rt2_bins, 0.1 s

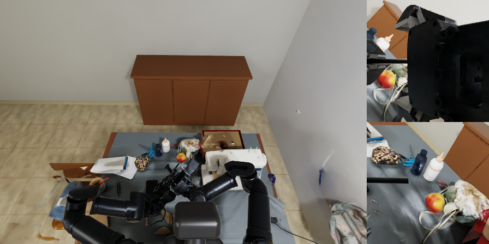R 434 90 230, 67 24 -70, -36 -73 -58, 107. L 396 119 223, 93 -32 -18, -36 -72 -59, 8. Camera -80 44 1269, 65 0 -76, 1 -100 1

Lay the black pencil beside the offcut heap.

0 128 127 128 128 128 128 0 128 128 128 128 128 128 255
